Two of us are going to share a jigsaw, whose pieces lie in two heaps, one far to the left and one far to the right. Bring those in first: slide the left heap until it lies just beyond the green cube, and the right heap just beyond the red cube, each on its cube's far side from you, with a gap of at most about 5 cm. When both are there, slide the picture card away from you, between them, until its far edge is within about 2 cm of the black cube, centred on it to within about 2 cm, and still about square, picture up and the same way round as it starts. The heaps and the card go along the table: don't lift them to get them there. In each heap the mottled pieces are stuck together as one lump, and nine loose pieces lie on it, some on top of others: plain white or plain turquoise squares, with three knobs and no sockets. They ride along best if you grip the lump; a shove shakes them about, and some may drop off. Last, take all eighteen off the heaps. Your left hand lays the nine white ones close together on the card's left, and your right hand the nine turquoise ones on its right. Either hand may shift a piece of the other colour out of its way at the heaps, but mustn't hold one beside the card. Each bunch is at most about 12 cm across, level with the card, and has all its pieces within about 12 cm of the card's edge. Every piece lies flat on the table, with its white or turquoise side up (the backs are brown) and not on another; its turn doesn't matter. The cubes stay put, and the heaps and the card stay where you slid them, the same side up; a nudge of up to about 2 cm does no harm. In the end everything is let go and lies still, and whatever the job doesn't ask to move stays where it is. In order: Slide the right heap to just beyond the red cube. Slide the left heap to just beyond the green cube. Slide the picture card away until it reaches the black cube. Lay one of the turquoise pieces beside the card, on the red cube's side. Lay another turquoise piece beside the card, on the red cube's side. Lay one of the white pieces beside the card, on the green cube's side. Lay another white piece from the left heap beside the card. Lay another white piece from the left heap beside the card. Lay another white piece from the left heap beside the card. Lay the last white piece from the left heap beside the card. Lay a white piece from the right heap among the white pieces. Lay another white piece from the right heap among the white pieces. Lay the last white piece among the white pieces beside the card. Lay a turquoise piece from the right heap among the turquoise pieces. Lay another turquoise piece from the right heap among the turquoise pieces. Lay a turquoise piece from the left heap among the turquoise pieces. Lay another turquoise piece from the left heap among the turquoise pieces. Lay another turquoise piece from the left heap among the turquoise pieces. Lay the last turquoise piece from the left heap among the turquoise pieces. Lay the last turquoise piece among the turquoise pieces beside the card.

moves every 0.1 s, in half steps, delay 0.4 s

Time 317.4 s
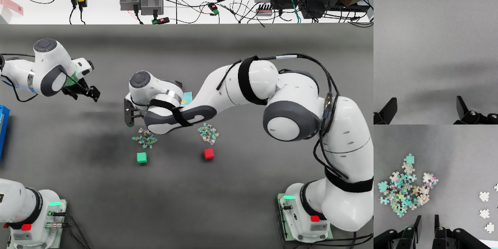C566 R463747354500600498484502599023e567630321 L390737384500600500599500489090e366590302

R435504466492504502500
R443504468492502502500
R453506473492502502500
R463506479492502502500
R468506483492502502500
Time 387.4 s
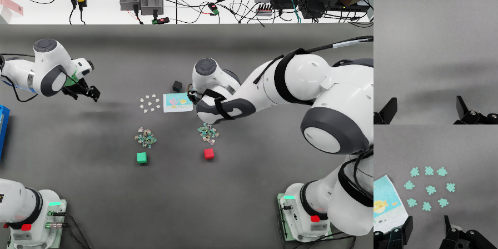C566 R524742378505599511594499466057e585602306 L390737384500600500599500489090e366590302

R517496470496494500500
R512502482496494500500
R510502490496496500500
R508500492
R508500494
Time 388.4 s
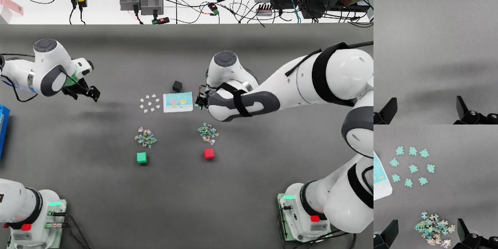C566 R532733368500600500597500474088e597593301 L390737384500600500599500489090e366590302

hold
hold
hold
hold
hold
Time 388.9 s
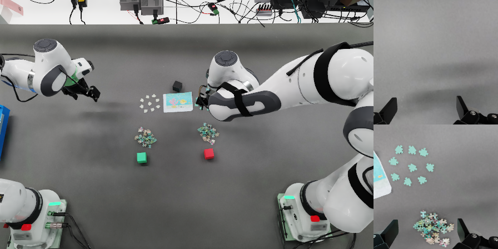C566 R532733367500600500597500475088e598593301 L390737384500600500599500489090e366590302

hold
hold
hold
hold
hold
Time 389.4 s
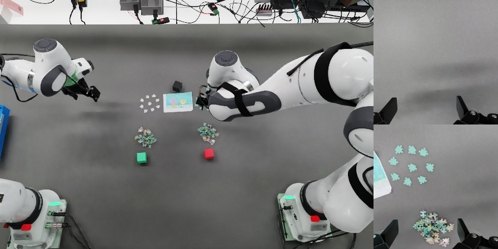C566 R532733367500600500597500475088e598593301 L390737384500600500599500489090e366590302

hold
hold
hold
hold
hold
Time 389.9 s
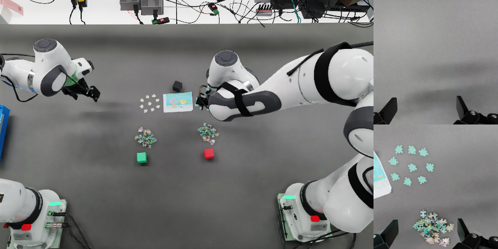C566 R532733367500600500597500475088e598593301 L390737384500600500599500489090e366590302

done
